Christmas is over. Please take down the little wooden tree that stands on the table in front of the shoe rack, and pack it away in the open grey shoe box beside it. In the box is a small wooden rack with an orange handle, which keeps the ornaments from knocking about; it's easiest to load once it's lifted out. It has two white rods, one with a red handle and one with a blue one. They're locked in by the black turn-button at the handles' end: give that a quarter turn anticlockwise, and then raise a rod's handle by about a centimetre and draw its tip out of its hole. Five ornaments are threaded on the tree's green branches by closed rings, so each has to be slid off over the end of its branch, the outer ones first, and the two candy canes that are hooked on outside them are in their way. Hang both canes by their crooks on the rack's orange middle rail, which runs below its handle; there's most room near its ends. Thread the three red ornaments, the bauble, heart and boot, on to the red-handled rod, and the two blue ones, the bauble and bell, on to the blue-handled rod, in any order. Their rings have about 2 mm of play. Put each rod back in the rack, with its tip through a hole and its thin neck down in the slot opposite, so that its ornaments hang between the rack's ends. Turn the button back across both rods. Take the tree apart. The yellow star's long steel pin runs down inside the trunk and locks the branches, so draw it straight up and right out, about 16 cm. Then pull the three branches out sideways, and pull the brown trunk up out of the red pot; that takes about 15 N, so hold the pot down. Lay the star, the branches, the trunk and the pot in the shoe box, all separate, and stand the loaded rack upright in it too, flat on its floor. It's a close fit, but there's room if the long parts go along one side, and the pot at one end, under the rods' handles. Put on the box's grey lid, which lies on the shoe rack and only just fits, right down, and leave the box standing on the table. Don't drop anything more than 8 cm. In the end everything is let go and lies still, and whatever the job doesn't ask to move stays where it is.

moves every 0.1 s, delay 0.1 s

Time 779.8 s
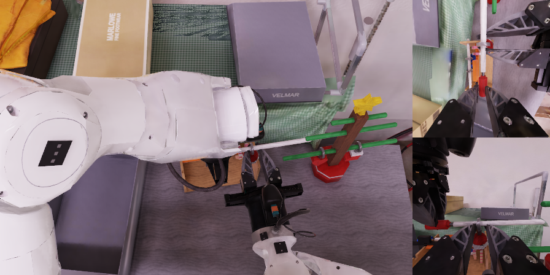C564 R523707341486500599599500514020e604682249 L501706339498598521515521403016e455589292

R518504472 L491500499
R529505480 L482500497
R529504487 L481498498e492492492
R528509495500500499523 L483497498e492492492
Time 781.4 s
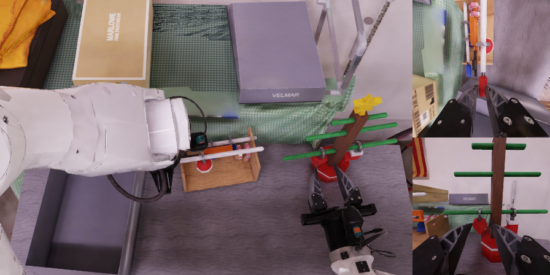C564 R561721336486501599599500514043e615662242 L475707334497598521514521403016e440584286

L491498499
L493498499
L492498499
L491498499
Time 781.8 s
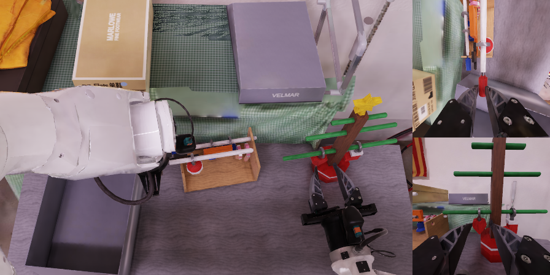C564 R561721336486501599599500514043e615662242 L471707334497598521514521403016e437583285

L493498499
L493499499
L493499499
L493498499
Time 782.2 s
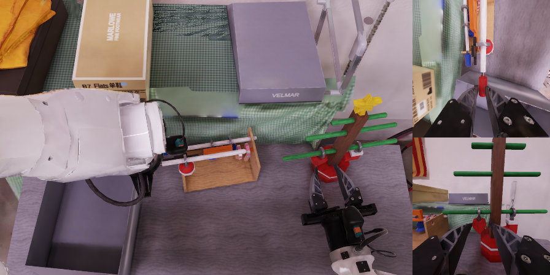C564 R561721336486501599599500514043e615662242 L468707333497598521514521403016e435583284

L497498500
L499498501
hold
hold
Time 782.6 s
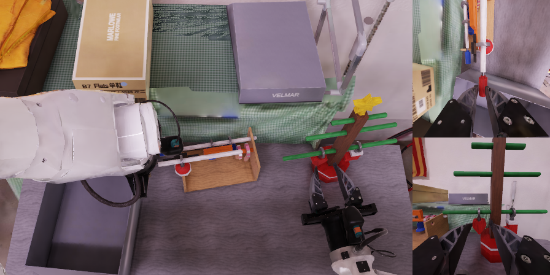C564 R561721336486501599599500514043e615662243 L467706333498598521515521403016e434582283

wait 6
R497500508500499500500
R495500516500498500500
R495499518
R496500516
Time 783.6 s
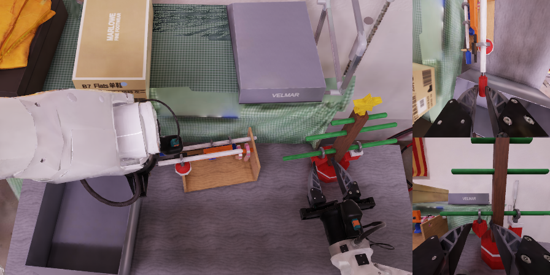C564 R560721341484501599599500516043e615663244 L467706333498598521515521403016e434582283

R497500511
R497500508
R498501504500500500460
R499500501500500500460
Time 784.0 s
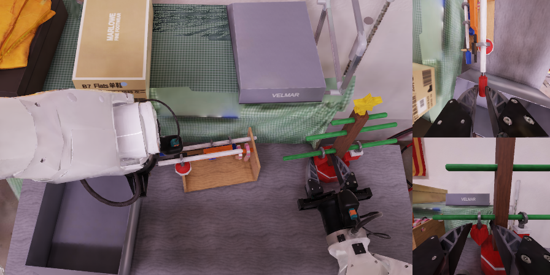C564 R559721344484501599599500516033e614665245 L467706333498598521515521403016e434582283

R499500500500500500468
R499500500500500500468
R499500500500500500468
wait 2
R492500498
R484499497
R476499494
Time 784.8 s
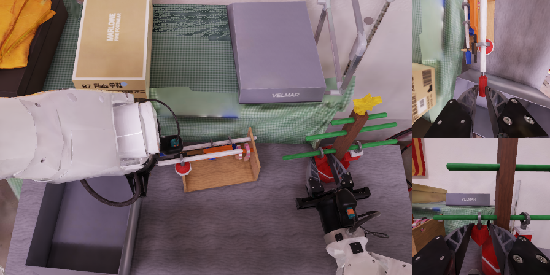C564 R557721344485500599599499515033e613667245 L467706333498598521515521403016e434582283

R473500493
R472501492
R472501492
R471501492
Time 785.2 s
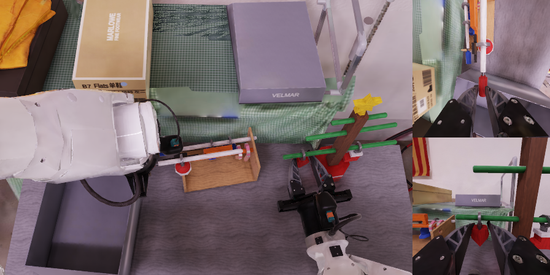C564 R547721343485500599599499515033e611672246 L467706333498598521515521403016e434582283

R471501492
R475495493
R479489494
R484477496
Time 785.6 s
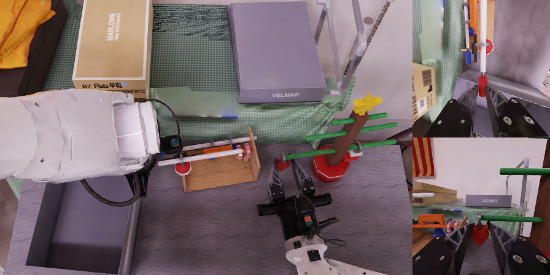C564 R537719341485501599599499515033e608676247 L467706333498598521515521403016e434582283

R487469499
R485477502
R482489503
R481497501
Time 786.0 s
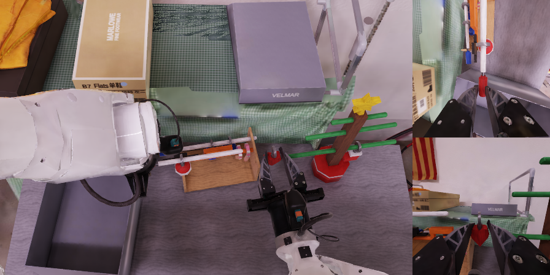C564 R531711341485501599599499515033e607677248 L467706333498598521515521403016e434582283

R484498501
R487500501
R491500501
R492500500
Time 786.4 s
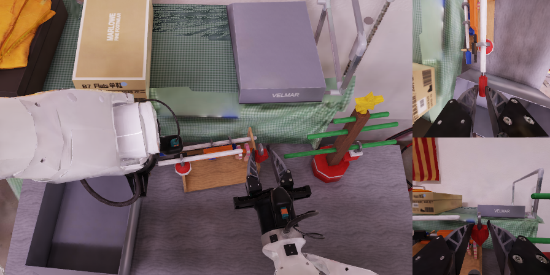C564 R526710342485501599599500515033e604681249 L467706333498598521515521403016e434582283

R492500500
R492501500
R492501501
R495501500
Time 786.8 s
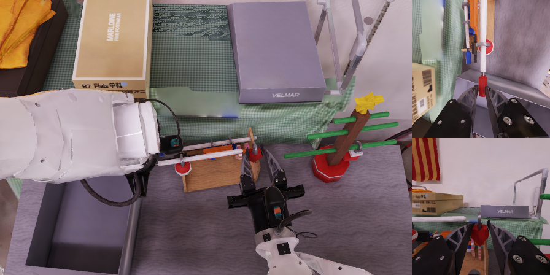C564 R523710342485501599599500515033e603683250 L467706333498598521515521403016e434582283

hold
hold
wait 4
L503500501
L506500502
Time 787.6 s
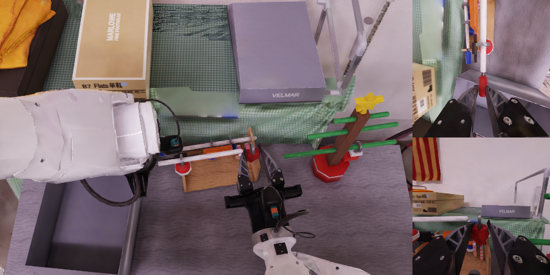C564 R522710342484501599599500516033e602684251 L467706334498598521515521403016e434582283

L507501502
L507502501
L507501501
L507501500
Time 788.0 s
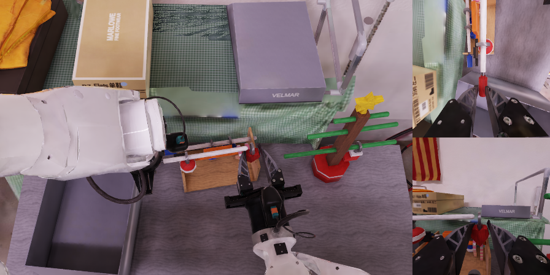C564 R522710342484501599599500516033e602684251 L470706335498598521515521403016e436583284

L507501500
L507502500
L507502501
R498499500 L500500500
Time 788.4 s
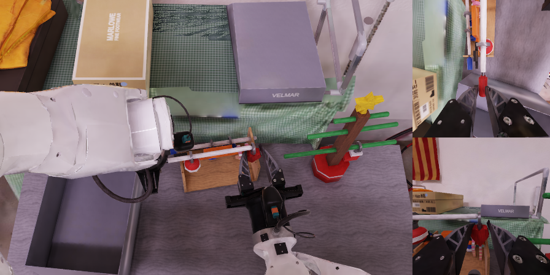C564 R523710342485501599599500515033e602684251 L472706335497598521515521403016e437583285

R498498500 L500500500
R498499500
hold
hold
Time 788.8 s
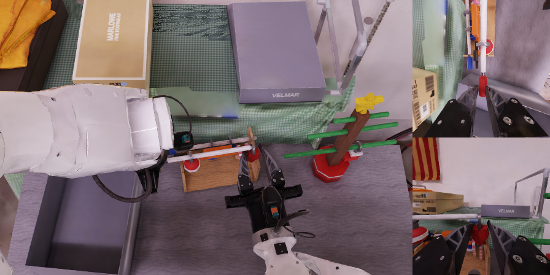C564 R522710342485501599599499515033e602684251 L471706335497598521515521403016e437583285

L499500499
L496500498
L493500498
L493500498
L495500499
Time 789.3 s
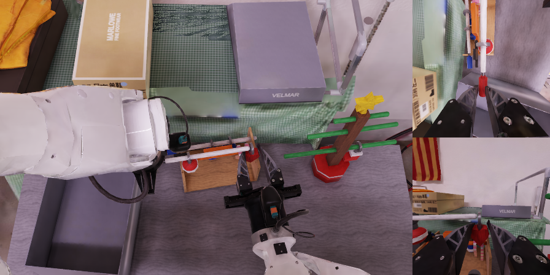C564 R522710342484501599599500516033e602684251 L470706334498598521514521403016e436583284

L497500499
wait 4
L501502500
L504504501
L504504501
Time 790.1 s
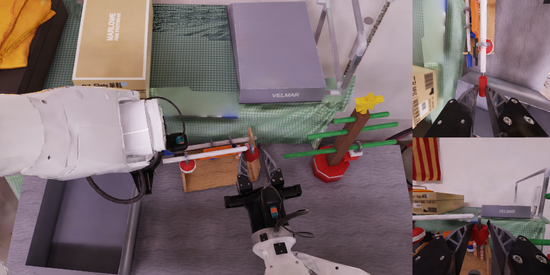C564 R522710342484501599599500516033e602684251 L470706335498598521515521403016e436583284

L505503500
L506501501
L507501501
L507501501
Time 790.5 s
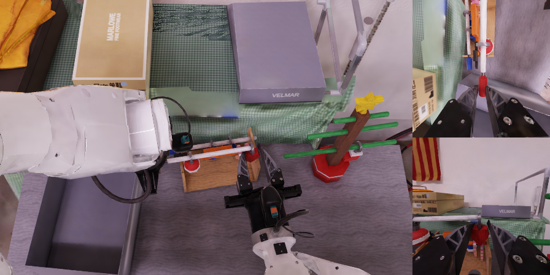C564 R522710342484501599599500516033e602684251 L472707335498598521515521403016e437583285

L508501502
L508501502
L505501501
hold
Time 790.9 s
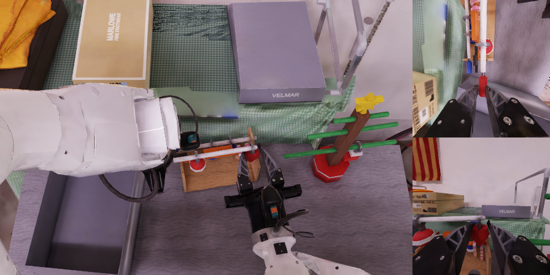C564 R522710342484501599599500516033e602684251 L474707335498598521515521403016e439584286

hold
hold
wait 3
L511500502
L523499504
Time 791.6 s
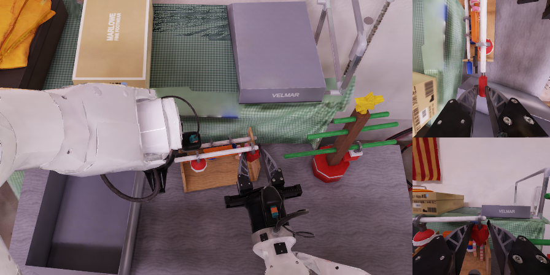C564 R522710342485501599599500515033e602684251 L476707335498598521515521403016e441584287

L529499506
L530500506
L529500506
L529500506
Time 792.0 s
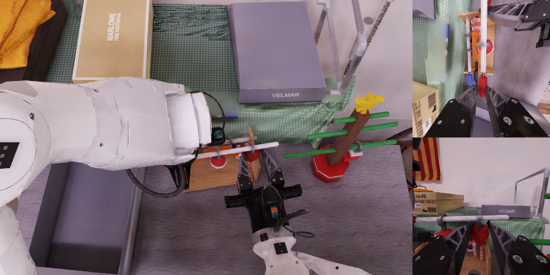C564 R522710342485501599599500515033e602684251 L488706337498598521515521403016e447586289

R500499500500501500514 L518500504
R500499500500501500511 L507500501
R499499499500500501510
hold
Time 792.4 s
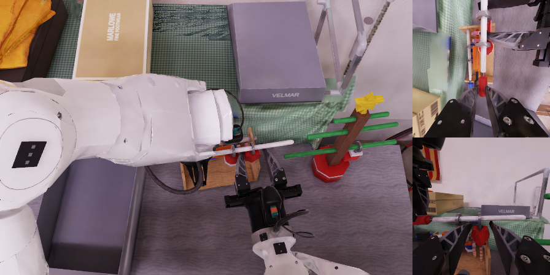C564 R522710342485501599599500515043e602684250 L492706338498598521515521403016e451587291

hold
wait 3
R505500486
R510500472
R506503476
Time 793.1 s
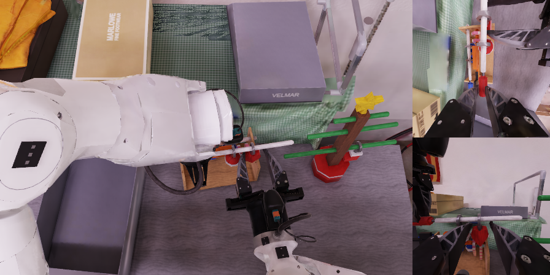C564 R524709337485500599599500515043e604682249 L492706338498598521515521403016e450587291

R516504486 L491500499
R529502491 L483500497
R535504490 L478499497
R535507497500499499493 L479499497
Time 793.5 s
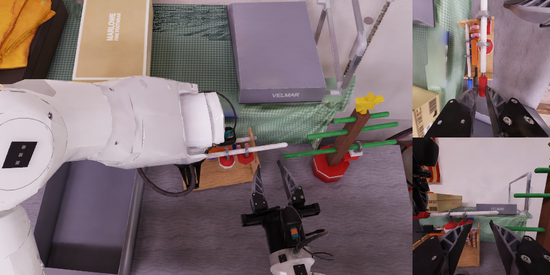C564 R533710332485500599599501515043e609674245 L487707337497598521514521403016e447586290

R535509503500499499493 L480499496
R538510508500500498495 L480499496
R526507506 L486499498500499500490
R526506506 L486499498
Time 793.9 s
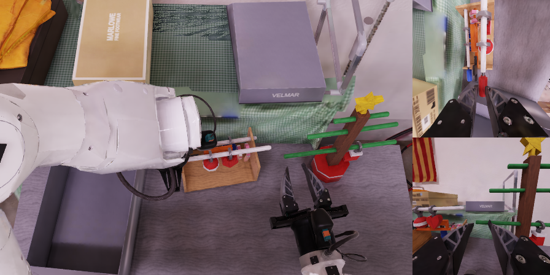C564 R546713333484501599599500516036e614665243 L480707335497598521515521403016e442584288

R530507508 L483499497
R538509510 L480499497
R526506507 L487499498
R526506506 L487499498
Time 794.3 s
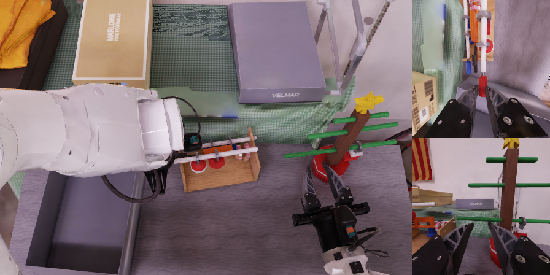C564 R557716335484501599599500516036e616659242 L473707334497598521515521403016e438583286

R530507508 L483499497
R536508509 L481499497
R526505507 L487499498
R522504506 L494499499
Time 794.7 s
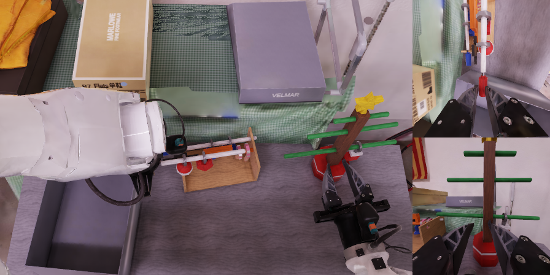C564 R568719337484501599599500516036e617656242 L467707333497598521515521403016e435583284

R520504505
R520504505
R516504504
R513503503
